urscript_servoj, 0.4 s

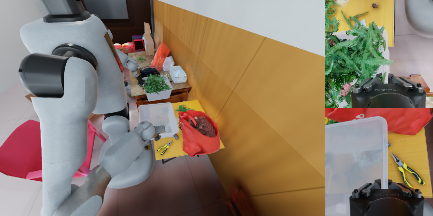R joints -81 50 -13 113 80 -25 42, 253 -88 117, 32 31 -89, -6 -94 -35, 11. L joints 129 -36 -51 -101 27 -6 35, 205 475 132, 31 -14 -94, -95 -1 -31, 11. Camera 180 -494 880, 14 66 -74, 98 -21 0
servoj([-1.4062, 0.8683, -0.2312, 1.9667, 1.3958, -0.4447, 0.7351]) # right
rq_move(227) # right
servoj([2.2579, -0.6279, -0.8879, -1.7715, 0.4757, -0.1002, 0.6106]) # left
rq_move(227) # left

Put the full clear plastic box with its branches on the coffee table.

rq_move(255) # right
servoj([2.4611, -0.6817, -1.0556, -1.6469, 0.4702, -0.3444, 0.4924]) # left
rq_move(255) # left
